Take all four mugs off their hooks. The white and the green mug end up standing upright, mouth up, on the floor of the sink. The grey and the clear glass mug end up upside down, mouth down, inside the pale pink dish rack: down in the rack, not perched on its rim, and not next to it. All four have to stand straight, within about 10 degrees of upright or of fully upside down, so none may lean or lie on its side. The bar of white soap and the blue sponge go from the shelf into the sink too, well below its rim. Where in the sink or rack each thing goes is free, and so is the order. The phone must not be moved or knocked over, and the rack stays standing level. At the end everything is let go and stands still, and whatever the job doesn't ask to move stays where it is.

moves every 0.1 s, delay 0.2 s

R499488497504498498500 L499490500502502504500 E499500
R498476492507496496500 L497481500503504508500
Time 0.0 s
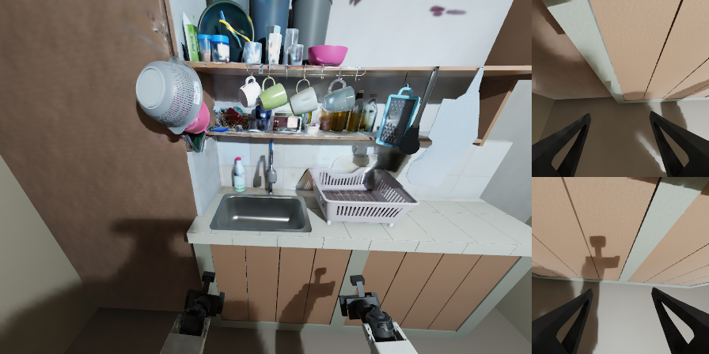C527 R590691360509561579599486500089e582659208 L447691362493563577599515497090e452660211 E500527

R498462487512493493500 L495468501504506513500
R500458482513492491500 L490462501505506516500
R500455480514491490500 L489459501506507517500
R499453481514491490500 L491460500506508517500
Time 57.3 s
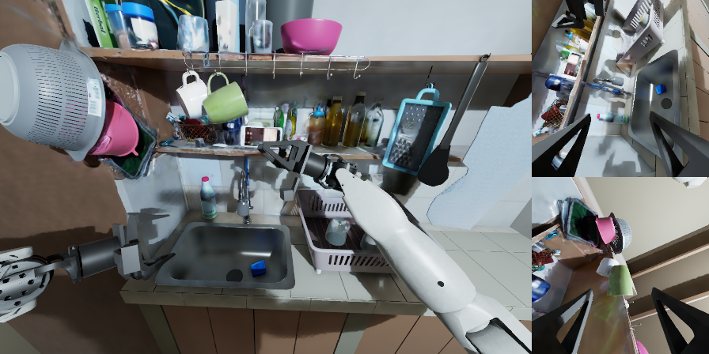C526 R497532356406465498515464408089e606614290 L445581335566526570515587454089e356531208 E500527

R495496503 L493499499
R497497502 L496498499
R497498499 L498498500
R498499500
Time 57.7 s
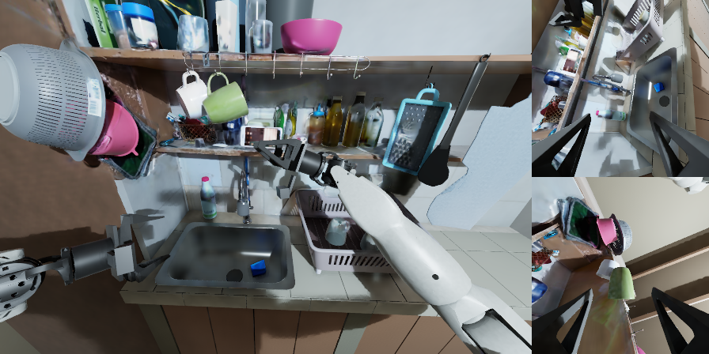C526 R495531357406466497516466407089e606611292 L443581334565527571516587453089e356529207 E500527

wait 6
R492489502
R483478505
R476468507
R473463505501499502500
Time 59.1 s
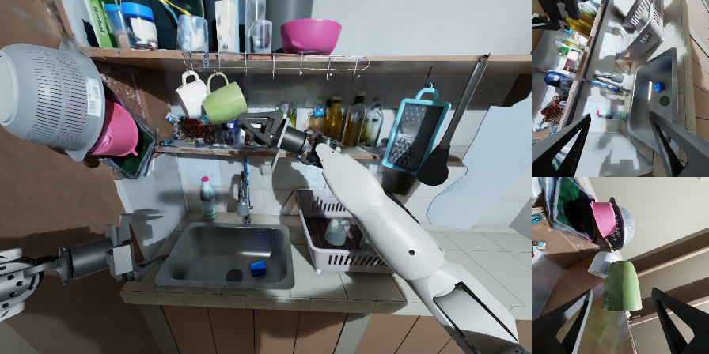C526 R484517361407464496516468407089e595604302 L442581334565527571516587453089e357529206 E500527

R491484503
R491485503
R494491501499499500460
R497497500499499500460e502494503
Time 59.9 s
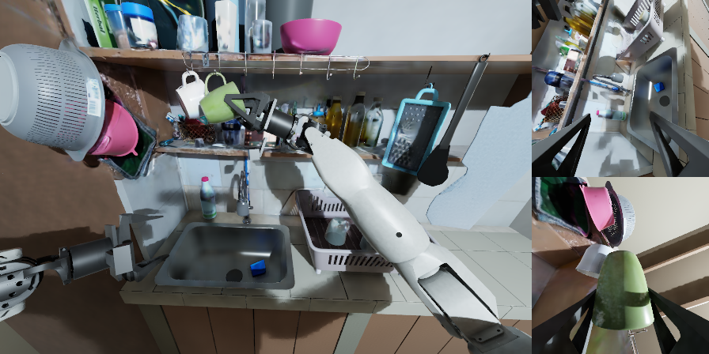C526 R478509362407463496517467407071e589598306 L442581334565527571516587453089e357529206 E500527

R502495500
R503489498
R503485495
R502483492
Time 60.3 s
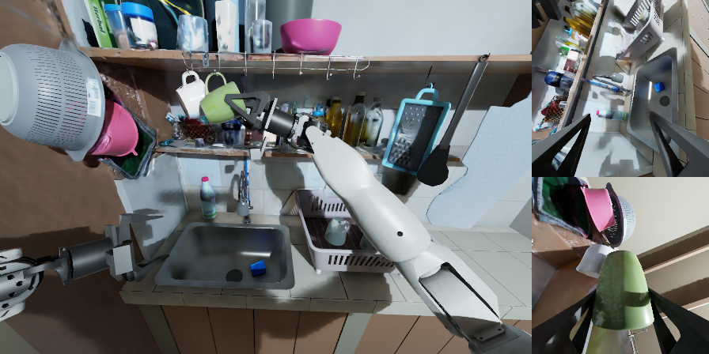C526 R478509362406465495517467407071e589597307 L442581334565527571516587453089e357529206 E500527

R503483484
R503485479
R502489479
R502494485e509499498
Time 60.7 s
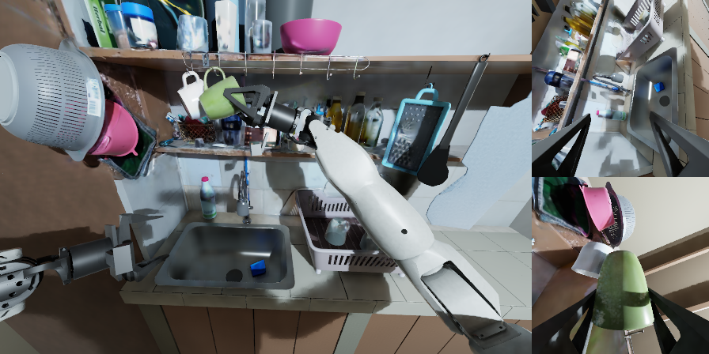C526 R478505360406467497515466407071e590596307 L442581334565527571516587453089e357529206 E500527

R502496489e510498498
R503496491
R503491490
R502491488
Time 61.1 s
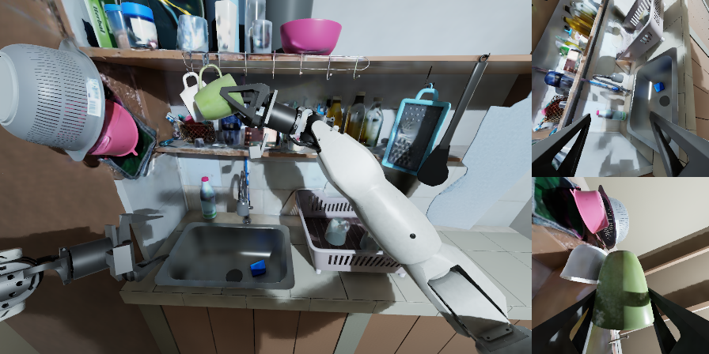C526 R478505355406467497515466407071e592596306 L442581334565527571516587453089e357529206 E500527

R502493489
R502494490
R502494494
R502494496
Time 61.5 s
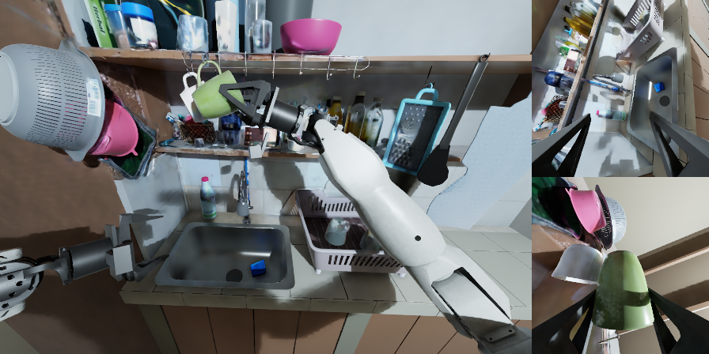C526 R478504352406467496515466407071e593597306 L442581334565527571516587453089e357529206 E500527

R502494497
R502494497
R502494497
R502494498
R502496498
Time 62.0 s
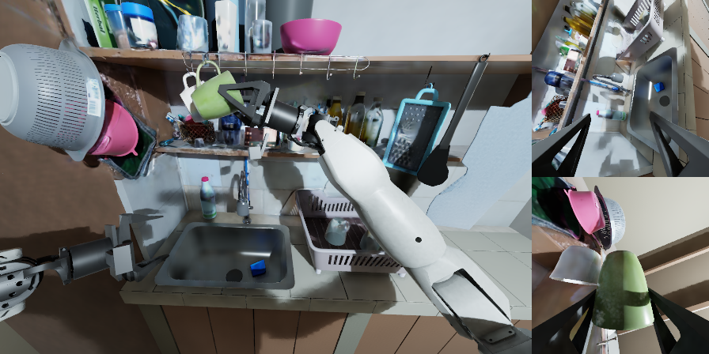C526 R478504351406467496515466407071e593597306 L442581334565527571516587453089e357529206 E500527

R501498499
hold
hold
hold
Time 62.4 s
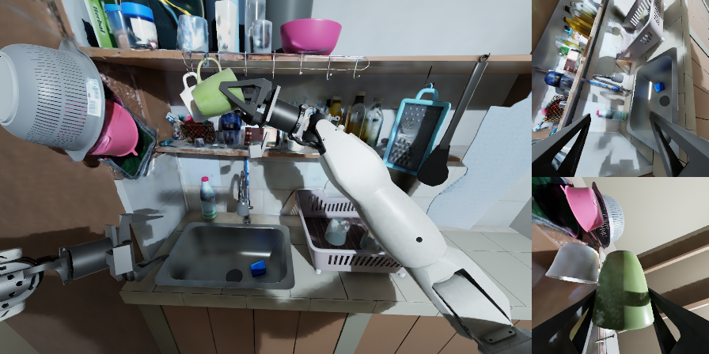C526 R479503351406465496516467407071e593597306 L442581334565527571516587453089e357529206 E500527

R501512496500502498490
R502524492500503495490
R502535490499504493490
R501541495499505491490
R497541500499505491490
R494540503499504491490
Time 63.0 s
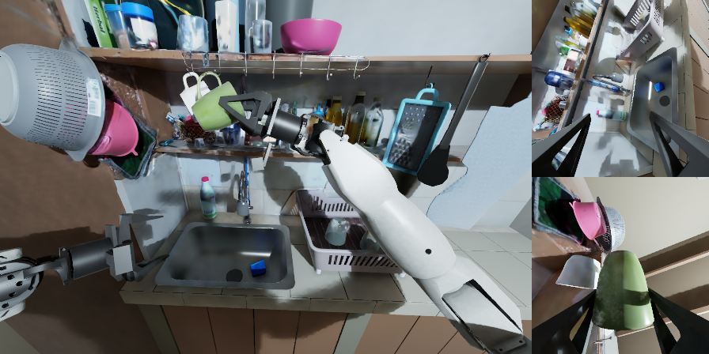C526 R479511347404471500511465407071e597600303 L442581334565527571516587453089e357529206 E500527

R491536508499505491490e513499496
R489535510500505491490e511496498
R489531510500505491490
R490529512500505492490
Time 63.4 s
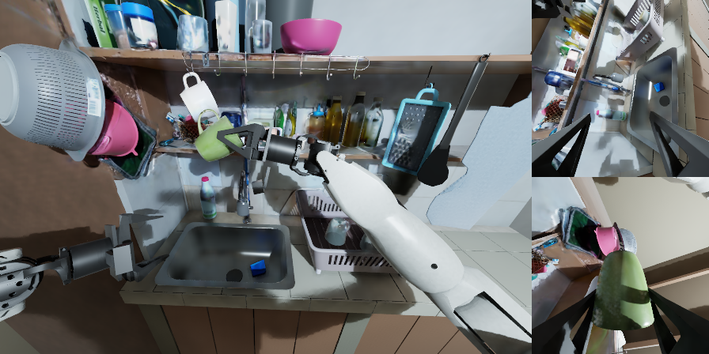C526 R476527349402482506501463407071e602603300 L442581334565527571516587453089e357529206 E500527

R489530513500505491490
R488533513500505491490
R488533514500505491490
R488531513500505491490e502494503
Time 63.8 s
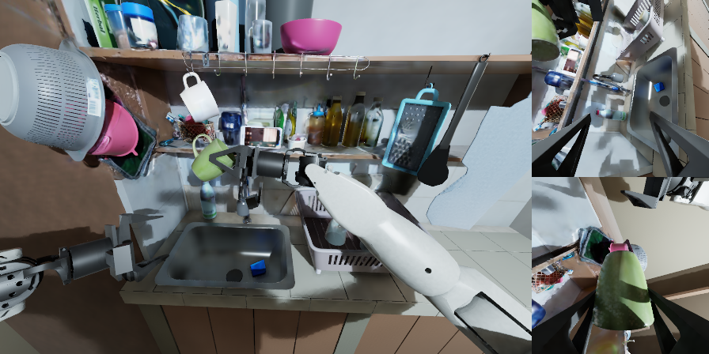C526 R471540352401494512491463408071e603603299 L442581334565527571516587453089e357529206 E500527

R488532512500505491490e502493503
R489529512500505492490
R490527513500505492490
R489531514500505491490
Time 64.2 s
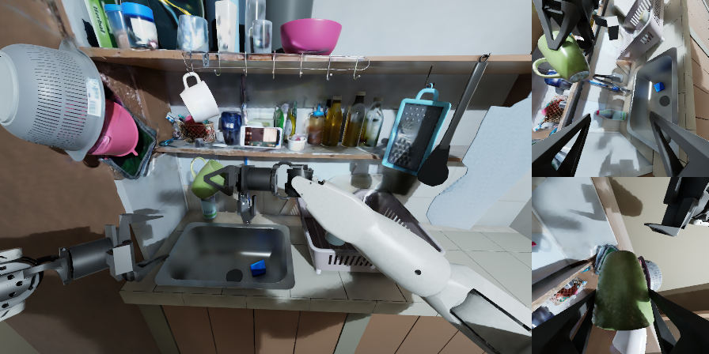C526 R466554357402506518480463409071e603602300 L442581334565527571516587453089e357529206 E500527

R487532512500505491490
R485531511500504492490
R485530510500504492490e493493506
R486530511500504491490e493491507
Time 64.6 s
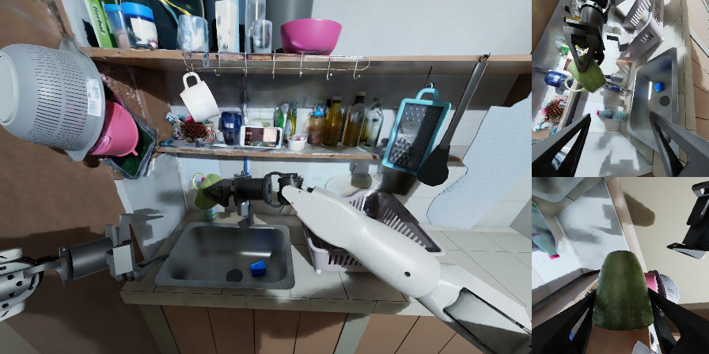C526 R463567362405518526469465411071e601602300 L442581334565527571516587453089e357529206 E500527

R488528512501505491490
R488525514501505492490
R486529512500505492490
R484532509500504491490
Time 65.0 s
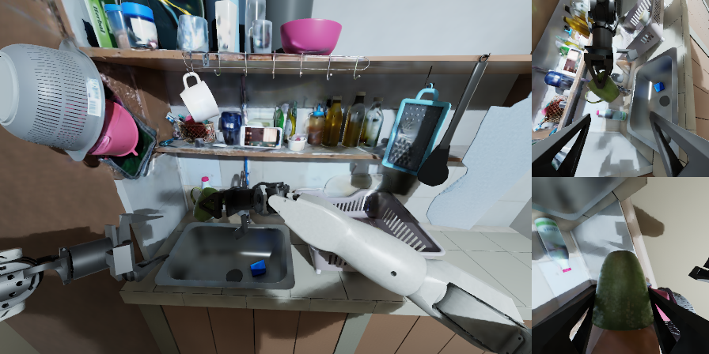C526 R458580367410529531460468414071e598601302 L442581334565527571516587453089e357529206 E500527

R485530510500504491490e487492508
R486531511500504491490e488490508
R487526513501504492490
R487524514501505492490
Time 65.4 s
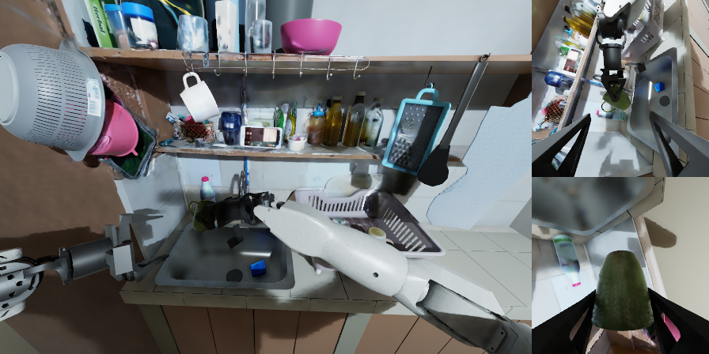C526 R453594370416540536451472417071e592601304 L442581334565527571516587453089e357529206 E500527

R486528512501505492490
R485532510500504491490
R485531509500504491490e480493507
R485530510500504491490e479491507
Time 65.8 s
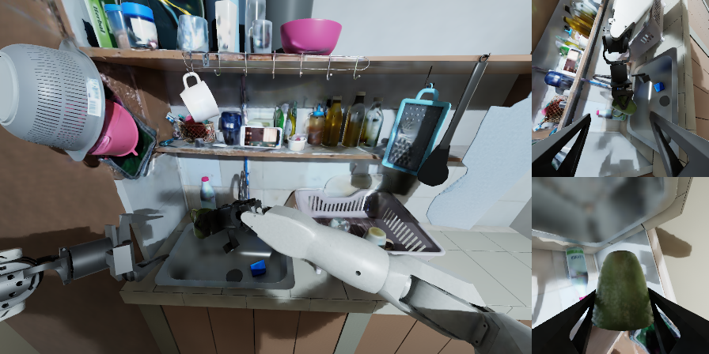C526 R449606376423549541443478421071e586600306 L442581334565527571516587453089e357529206 E500527

R486526513501504492490
R486524514501505492490
R486528512501505491490
R485531510500504491490e473494504
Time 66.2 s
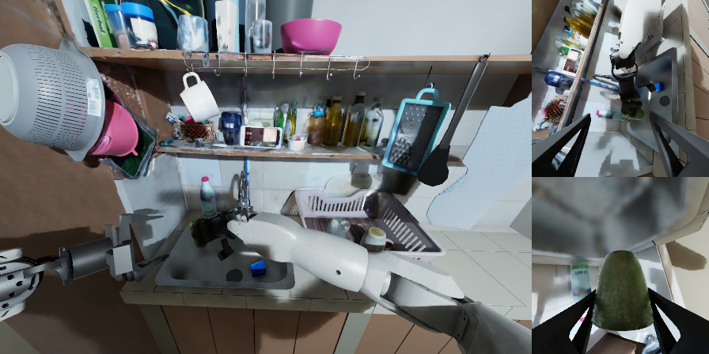C526 R444619380432558545436483425071e578599307 L442581334565527571516587453089e357529206 E500527

R485531509500503491490e473492504
R487527511501503492490
R489526513501504493490
R491530512501504493490
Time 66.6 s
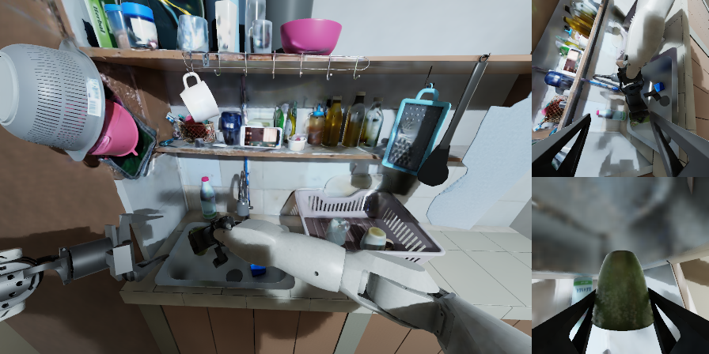C526 R440633383442566547431490429071e569599308 L442581334565527571516587453089e357529206 E500527

R493534509501503494490
R493535507501502495490e479500498
R496537506500501496490e482501497
R496533507500501496490
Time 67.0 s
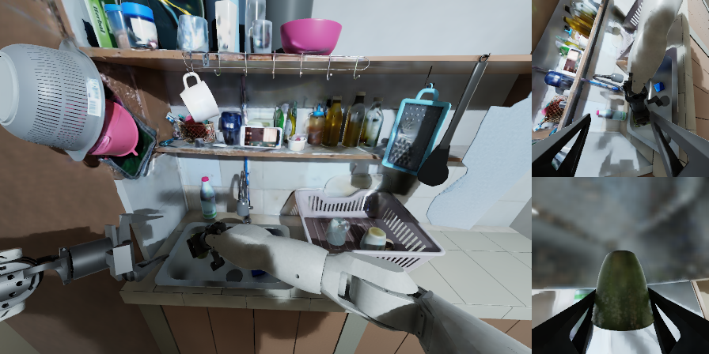C526 R437645388449570550427495432071e559599307 L442581334565527571516587453089e357529206 E500527

R498529509501502497490
R499529507502502497490
R498524503
R498520500
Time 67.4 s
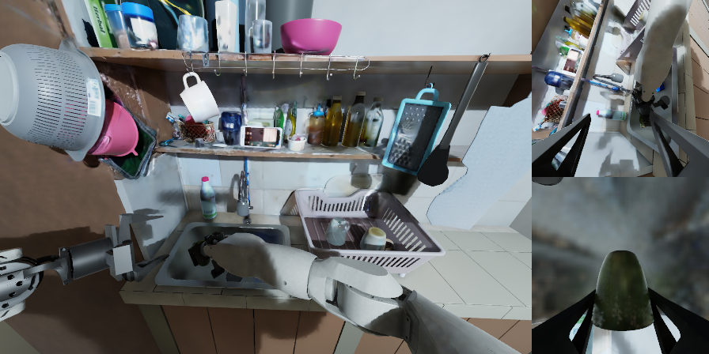C526 R436658391453572551425498434071e553601306 L442581334565527571516587453089e357529206 E500527

R498516501501500498490
R499513503
R499511501
R500510501
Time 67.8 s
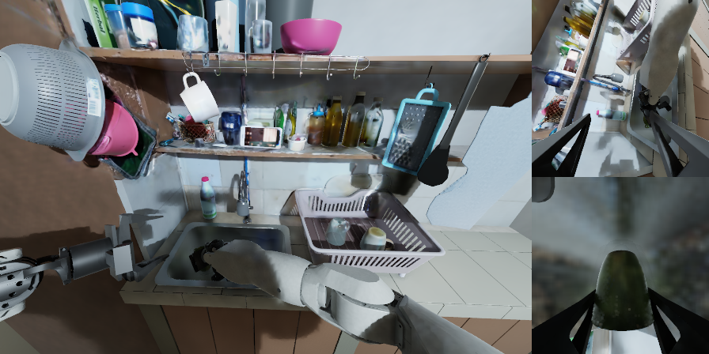C526 R436666391454572551425498434071e550603304 L442581334565527571516587453089e357529206 E500527

R501509501
R500508500
R500508500
R500508500
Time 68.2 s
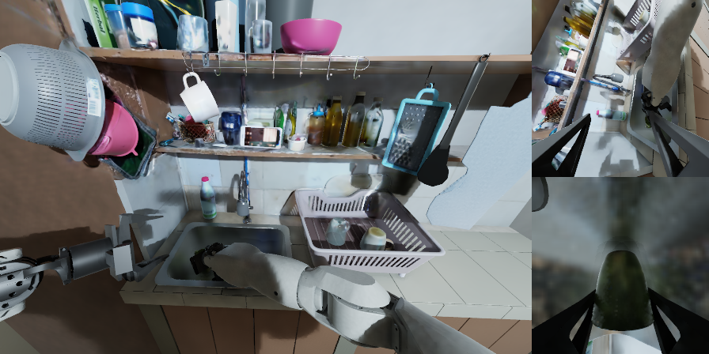C526 R436669391454573551424498434071e548604303 L442581334565527571516587453089e357529206 E500527

R499505501
R499503501501499498520
R500500501501499498520
R500500500501500499519e498503497
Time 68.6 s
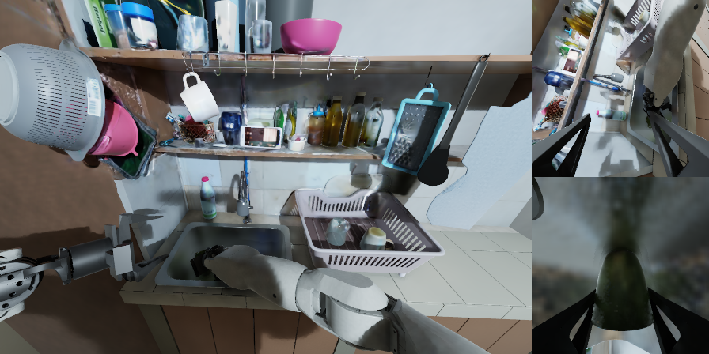C526 R436672391454573551425498434071e547605302 L442581334565527571516587453089e357529206 E500527

R502501501e499504497
R503505499
R503507497
R502503499
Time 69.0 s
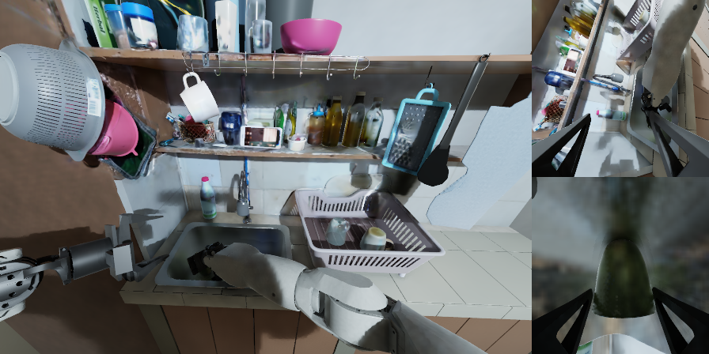C526 R435670392453571552425498434089e546605302 L442581334565527571516587453089e357529206 E500527

hold
hold
hold
hold
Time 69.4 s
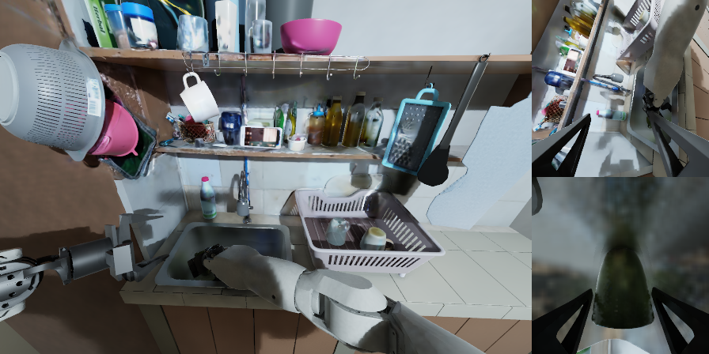C526 R435671391454572552425499434089e546606302 L442581334565527571516587453089e357529206 E500527

hold
R500487500
R499473500500500499500
R495455497500497502500
R497444501500496505500
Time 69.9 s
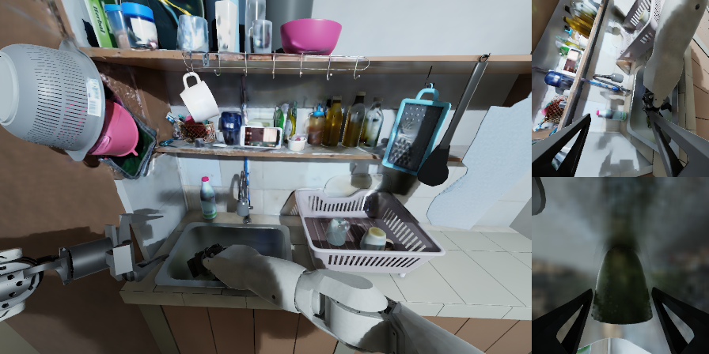C526 R435670390455573551425500434089e547605302 L442581334565527571516587453089e357529206 E500527

R498439500500494508500
R498441499501493509500
R497442496500492510500
R496442495500492510500
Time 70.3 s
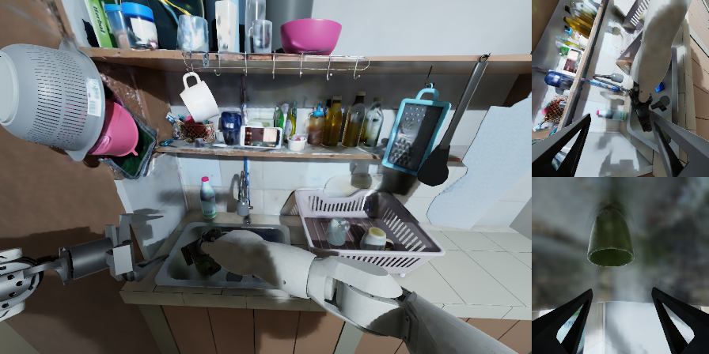C526 R432649389446569548430494429090e554600307 L442581334565527571516587453089e357529206 E500527

R497441495500492510500
R498440496501492511500
R503441496501492511500
R507442496500492512500e526478510
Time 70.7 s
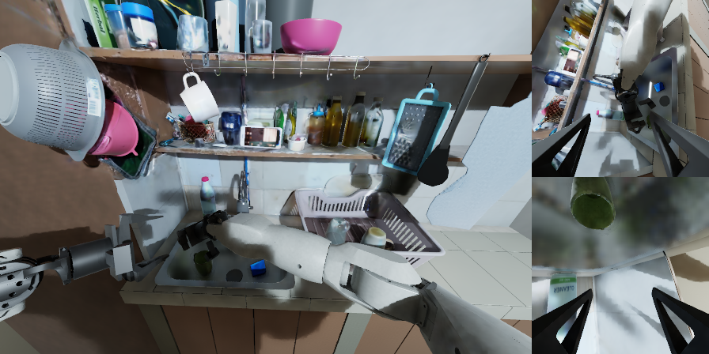C526 R430627385432561540440485421090e562594310 L442581334565527571516587453089e357529206 E500527

R513443496500491513500e530479508
R518441498501490513500
R525444498501490513500
R528447498501490514500
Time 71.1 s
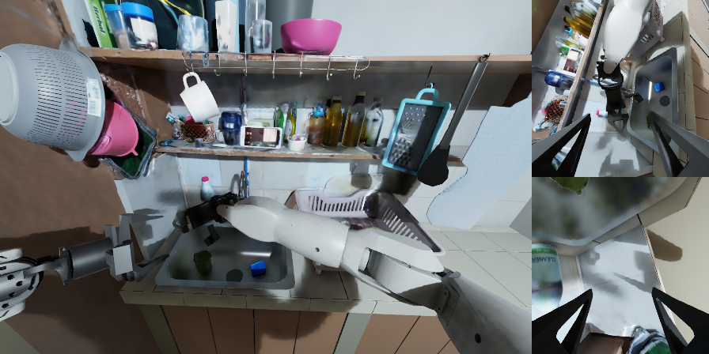C526 R431604382417548529455475414090e571587313 L442581334565527571516587453089e357529206 E500527

R532449497501490514500
R534452498501490514500
R534452497500490514500
R534451497500490515500
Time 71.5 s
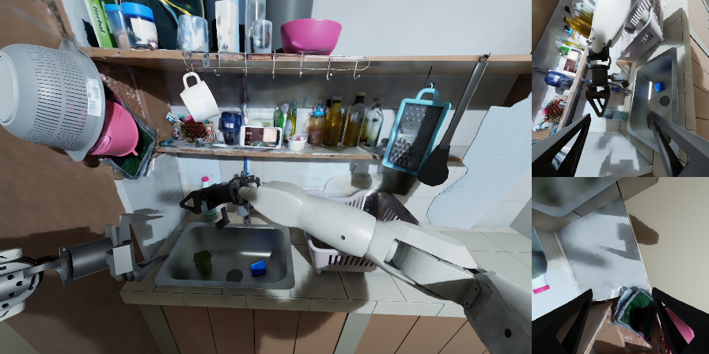C526 R441584379406530515475469408090e583583313 L442581334565527571516587453089e357529206 E500527

R533450496500489515500
R533451496500489514500
R533451497501490514500
R533450497501490515500
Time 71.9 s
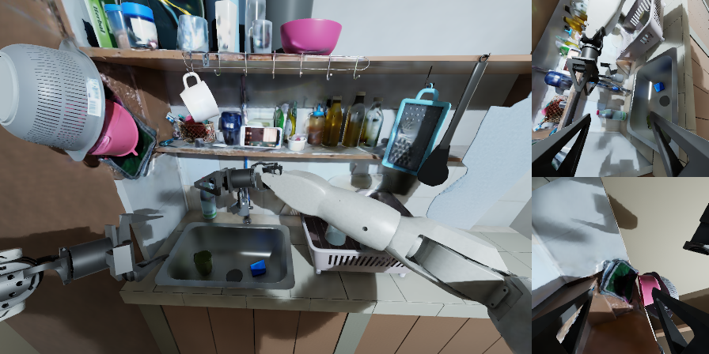C526 R453565375400509499498465406090e592581312 L442581334565527571516587453089e357529206 E500527

R532453498500490514500
R531455498500491514500
R526461498500492512500
R522466498500493510500
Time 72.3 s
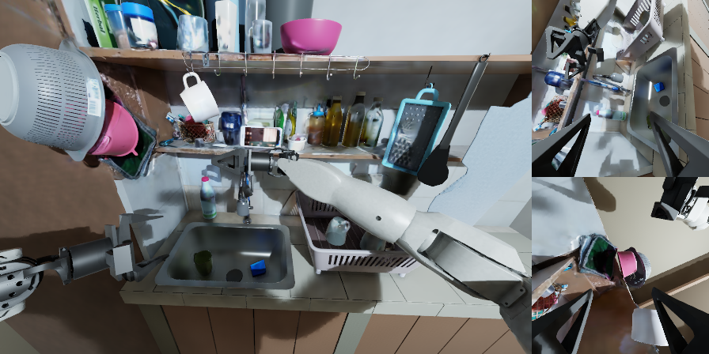C526 R465545373402489483520468407090e597579312 L442581334565527571516587453089e357529206 E500527

R516475499500495507500
R512481499500496505500
R507490500500498503500
R503495502
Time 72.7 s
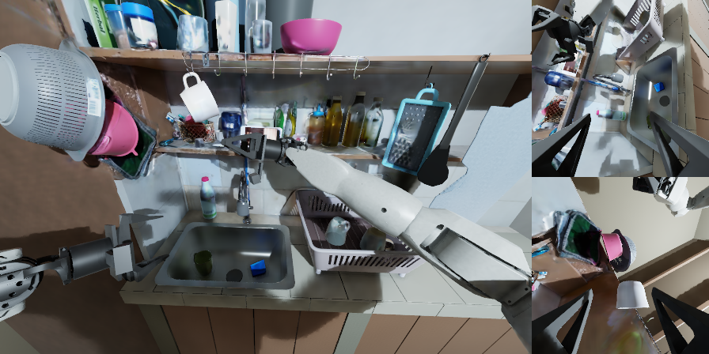C526 R473534371406477474532471410090e597578312 L442581334565527571516587453089e357529206 E500527

R501497501
R501497501
R501498500
R501498500
R500498500
R501498500
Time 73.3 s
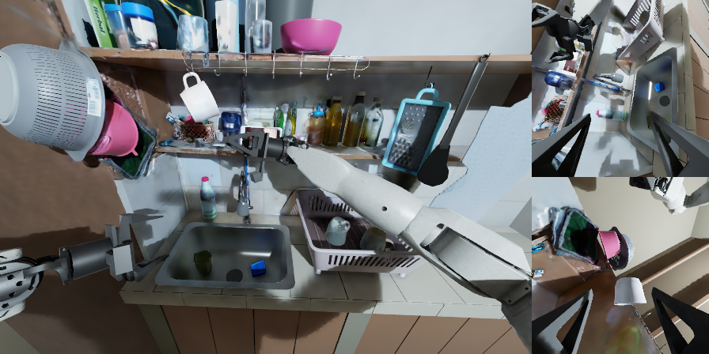C526 R474532371407476473534472410090e597577312 L442581334565527571516587453089e357529206 E500527

hold
hold
hold
hold
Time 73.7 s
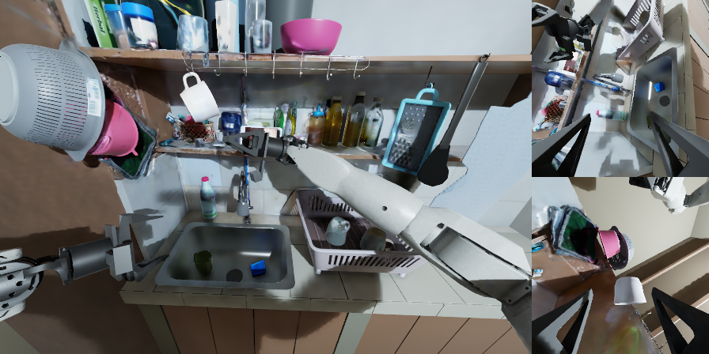C526 R474532371407475473534472410090e597577312 L442581334565527571516587453089e357529206 E500527

R493489496500502500500
R486478492499503501500
R481467486500502501500
R478463484500502501500
R477468488
R479474489
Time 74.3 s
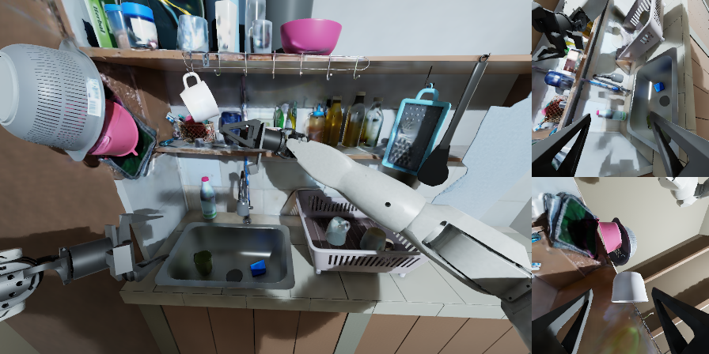C526 R471524371406474479528471409090e596575313 L442581334565527571516587453089e357529206 E500527

R483481495
R486484500
R488486501
R488486500e485496503
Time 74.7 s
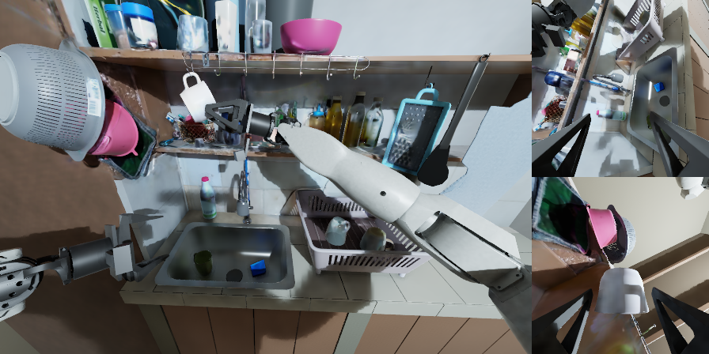C526 R464514368406474478529471409090e591571315 L442581334565527571516587453089e357529206 E500527

R492490499500500501460e489500502
R494498498500500500460
R496504499500500499460
R498503500500500500460
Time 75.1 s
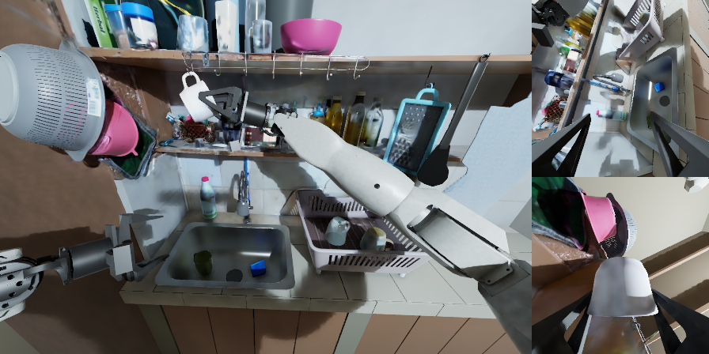C526 R462508368406473479529472409079e588569316 L442581334565527571516587453089e357529206 E500527

R497503500500500500460
R499497499
R500491498
R502487496
R502486495
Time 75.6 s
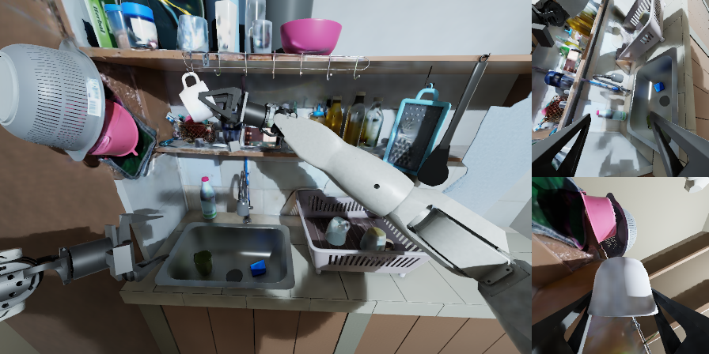C526 R462508368406473479529472409079e588569316 L442581334565527571516587453089e357529206 E500527

R503486488
R503488481
R504491480
R505494485
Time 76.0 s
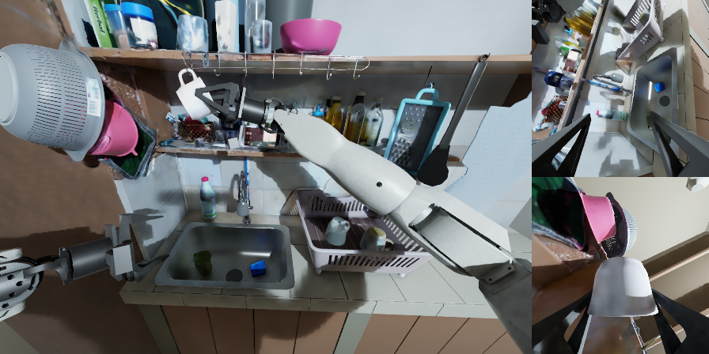C526 R461506366405475480527471408079e588568316 L442581334565527571516587453089e357529206 E500527

R504495482500497502490
R501496482501497501490
R501496490
R502495492
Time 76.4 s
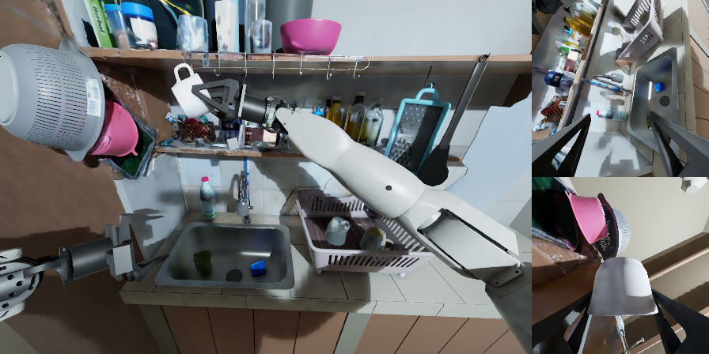C526 R461505360406475479528471409079e591569315 L442581334565527571516587453089e357529206 E500527

R504494491
R504493491
R504494494e500505499
R503494497e499505499
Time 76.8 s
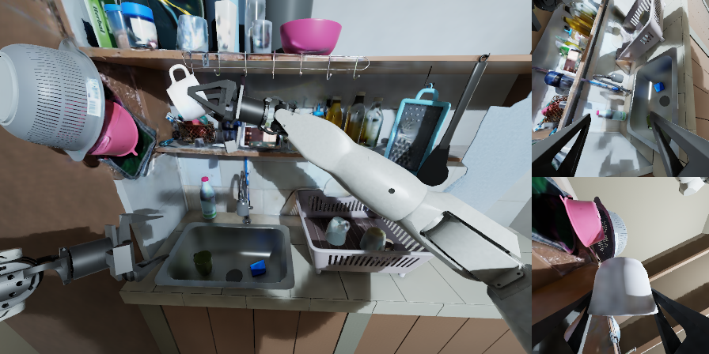C526 R461505357405475479528471409079e592570315 L442581334565527571516587453089e357529206 E500527

R502495498
R501497499
R502496499
R502496498
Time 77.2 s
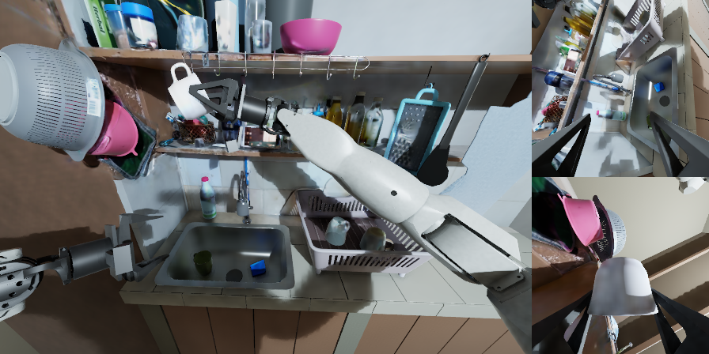C526 R462505356405475479528471408079e592571315 L442581334565527571516587453089e357529206 E500527

R502496499
R501497499
R500498500
hold
hold
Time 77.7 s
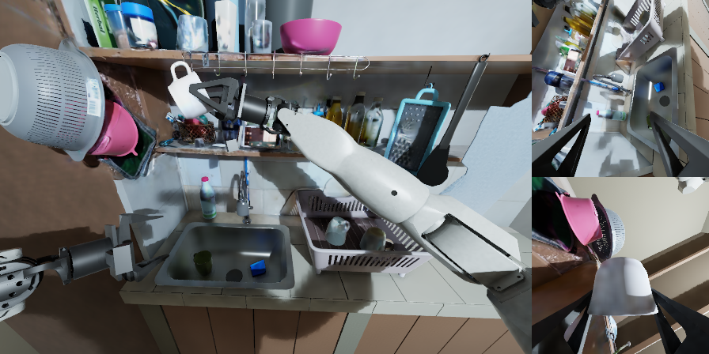C526 R462504356406474479528471408079e592572315 L442581334565527571516587453089e357529206 E500527

R498512499498503498490
R495525498496507496490
R492537494495508494490
R493542497495508494490
R493542499495509494490
R494538497495509494490
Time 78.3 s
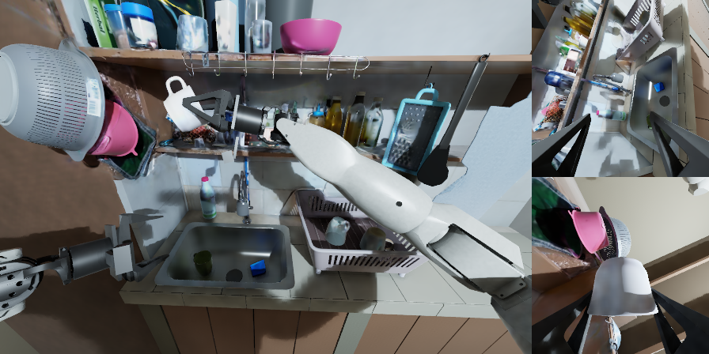C526 R459513355403479489518466408079e595576313 L442581334565527571516587453089e357529206 E500527

R494537496495509494490
R495538498495509494490
R497539502494510493490
R498540504494511492490
